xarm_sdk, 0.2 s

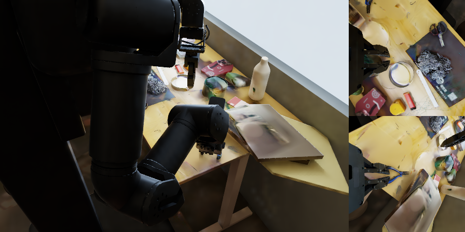R 293 -109 22, 36 34 -87, 71 -70 2, 8. L 399 234 47, 1 0 -100, 60 80 0, 13. Camera -119 -624 783, 33 66 -68, 89 -45 0
right.set_servo_cartesian([292.6, -108.6, 21.8, 178.7, -29.7, 46.0])
right.set_gripper_position(73)
left.set_servo_cartesian([398.8, 234.2, 47.0, 179.8, 0.4, 143.2])
left.set_gripper_position(113)

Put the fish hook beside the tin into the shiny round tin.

right.set_servo_cartesian([292.9, -108.7, 21.8, 178.7, -29.7, 46.0])
right.set_gripper_position(68)
left.set_servo_cartesian([399.1, 230.4, 47.0, 180.1, 0.3, 143.0])
left.set_gripper_position(117)
